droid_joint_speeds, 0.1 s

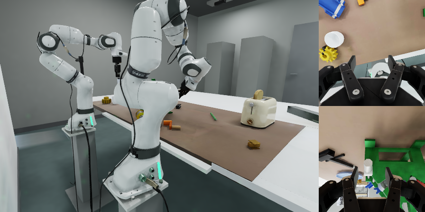R joints 25 4 -7 -127 58 128 68, 493 -89 131, -4 68 -73, -100 -6 0, 54. L joints -8 -52 2 -146 2 94 12, 280 410 272, -1 0 -100, -26 -97 0, 67. Camera -346 -914 327, 62 75 -22, 77 -64 0

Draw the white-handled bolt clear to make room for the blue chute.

[0.01, 0.04, 0.03, 0.00, 0.09, 0.07, -0.05, 0.38, 0.00, 0.00, 0.00, 0.00, 0.00, 0.00, 0.00, 0.22]
